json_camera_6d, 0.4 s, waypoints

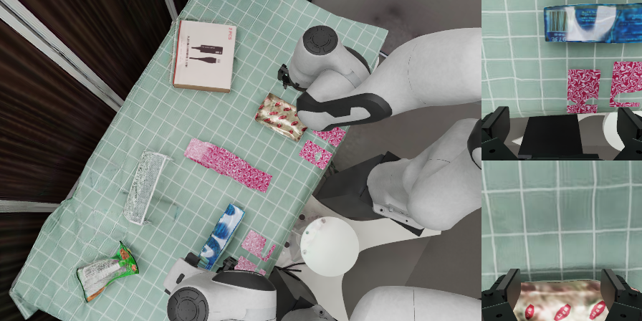R 163 -198 1085, 1 14 99, 83 55 -8, 63. L -50 296 902, 10 20 98, 53 -84 12, 85. Camera 1126, 0 -14 -99
{"right": {"position": [0.163, -0.198, 1.085], "rotation": [0.552, -0.827, 0.109, 0.834, 0.546, -0.082], "gripper": 0.063}, "left": {"position": [-0.050, 0.296, 0.902], "rotation": [-0.841, -0.507, 0.187, 0.532, -0.838, 0.118], "gripper": 0.085}}

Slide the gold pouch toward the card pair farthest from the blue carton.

{"right": {"position": [0.167, -0.218, 0.995], "rotation": [0.553, -0.826, 0.109, 0.833, 0.547, -0.078], "gripper": 0.085}, "left": {"position": [-0.050, 0.296, 0.903], "rotation": [-0.843, -0.506, 0.183, 0.530, -0.840, 0.118], "gripper": 0.085}}
